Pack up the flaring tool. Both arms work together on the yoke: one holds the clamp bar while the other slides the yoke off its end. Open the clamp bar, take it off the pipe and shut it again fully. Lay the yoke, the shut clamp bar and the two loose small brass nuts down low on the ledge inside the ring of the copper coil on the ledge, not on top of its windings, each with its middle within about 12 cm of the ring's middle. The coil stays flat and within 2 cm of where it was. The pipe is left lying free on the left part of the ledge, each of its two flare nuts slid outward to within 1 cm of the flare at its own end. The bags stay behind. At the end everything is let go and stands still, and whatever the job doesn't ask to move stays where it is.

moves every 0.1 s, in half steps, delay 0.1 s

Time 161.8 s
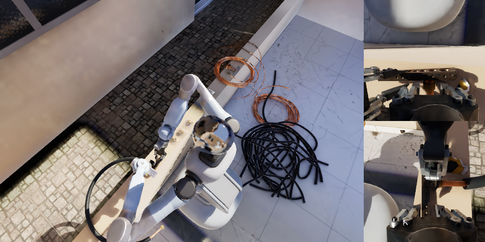C562 R458844343473589462415496553029e518721431 L447843335506596526441524423038e437742229

R495526488 L487436490
R496516495 L476436493
R497506500 L472438492
L468442495
L479464499
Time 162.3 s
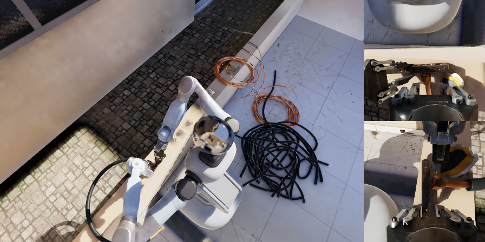C562 R457847342473589462415497553029e515724430 L443828331506596526441525423038e442740224

L482470500
L485472497
L480470498
L483476498
L486480499
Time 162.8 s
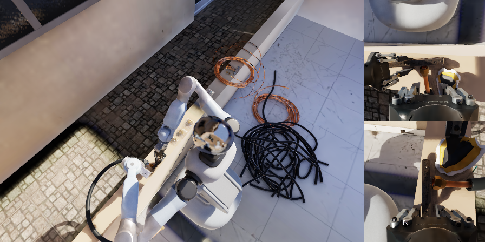C562 R457847342473589462415497553029e515724430 L440822331506596526441525423038e444740222

L490484500
L490484500
L492486499
Re505508506 L492486499
Re505508506 L492486499
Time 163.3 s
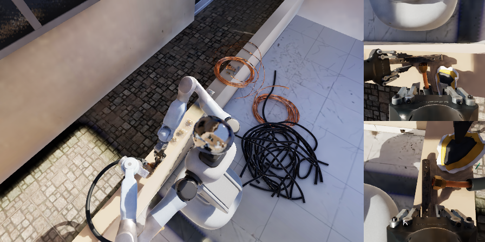C562 R457847342473589462415497552029e515724430 L438819330506596526441525423038e444740221

L493490501
L496494501
hold
hold
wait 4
R500500500499500498471
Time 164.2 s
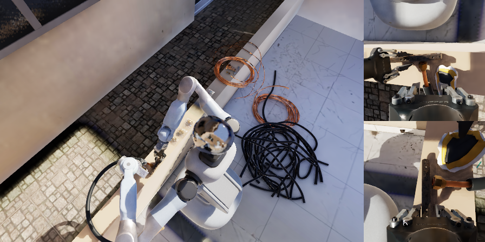C562 R457847342473589462415497553029e516725431 L437817330505596527441525423038e445740221

R500500500499500498471
R498500501498502501481
R498500501500502503484
R500500500500500500484
R500500500500500500484
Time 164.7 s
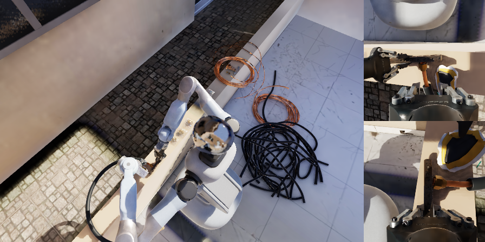C562 R457847342473588462415497553017e518724432 L437817330505596527441525423038e445740221

R507460502
R515418506
R521398522
R529406538e573410510
R535416552e579406505
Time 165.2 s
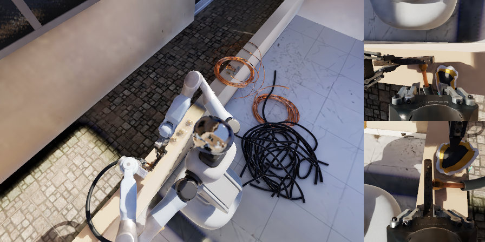C562 R462831347473589462416498554017e526714434 L437817330505596527441525423038e445740221

R534416554
R520450533
R506482508e517480496
R505498496e498490494
R502496496
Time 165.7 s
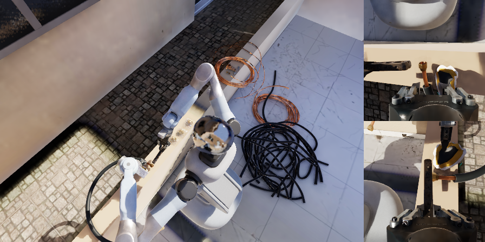C562 R466821354473589462416497553017e538702435 L437817330505596527441525423038e445740221

R500496497
R500496497
R500498497
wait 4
R495500509500502500490e502498499
R484504537500510497490e510498502
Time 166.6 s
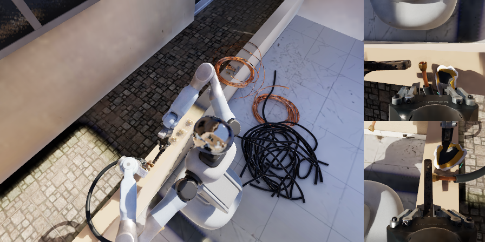C562 R466821354473588462415497553017e539701435 L437817330505596527441525423038e445740221

R468508581500522497490e522496508
R453512629500532497490e536494512
R452512672500540497490e545494514
R455512713502550499490e555494517
R469510751502558499490e564496518
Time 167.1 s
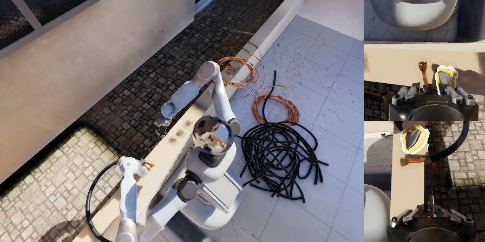C562 R458823382467589468430500572017e546700437 L437817330505596527441525423038e445740221

R495508784502562499490e570498515
R526504815503566500490e577500515
R567500830503568503490e582504515
R552498708503540503490e550502508
R584496708505540503490e552506506
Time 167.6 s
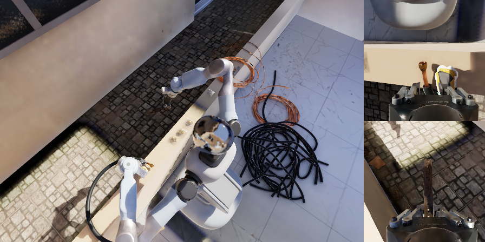C562 R466825456455589492479499598017e565700441 L437817330505596527441525423038e445740221

R634490747502552506490e570508507
R617498712507544499490e556510505
R641496690506540501490e552512504
R687486706505546506490e567516502
R670498681510540500490e554516502
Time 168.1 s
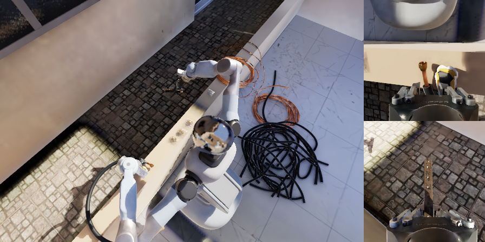C562 R499823506452587511517497599017e579703442 L437817330505596527441525423038e445740221

R680500647507536496490e550518501
R716486649507540502490e561522499
R691498628509534498490e548520499
R690502592507528496490e544522497
R710486589509530498490e550524495
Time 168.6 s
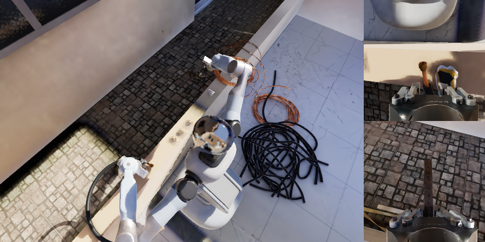C562 R540824533457586526541493591017e592709442 L437817330505596527441525423038e445740221

R788500597510538490490e563536495
R754502560508530491490e555538494
R712492546509524492490e545532494
R678492527506520492490e537528495
R645494515505514491490e529524494
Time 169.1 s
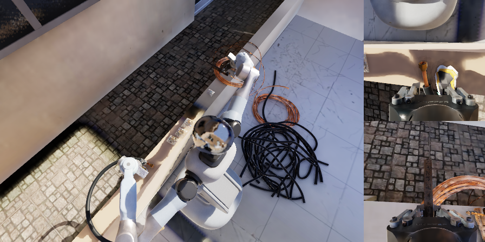C562 R601825548471587541563485576017e605716441 L437817330505596527441525423038e445740221

R601492510505508493490e520516496
R558490507502506496490e512510498
R525492505e504502499
R508492506
R504494505
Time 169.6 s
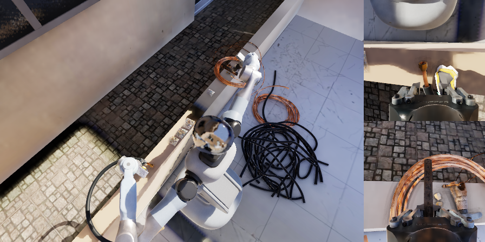C562 R615825549475587543566482573017e609720440 L437817330505596527441525423038e445740221

R503496503
R503496503
R503496503
R503496503
R503496503
R503496503
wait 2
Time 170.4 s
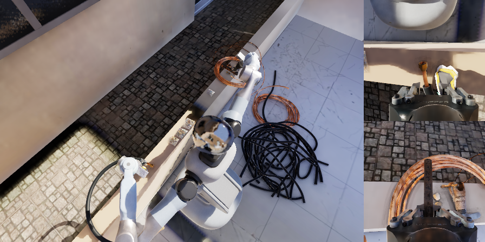C562 R615824549476587543566482573017e609721441 L437817330505596527441525423038e445740221

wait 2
R505528503
R512558508
R518572506
R514546504
R505532506
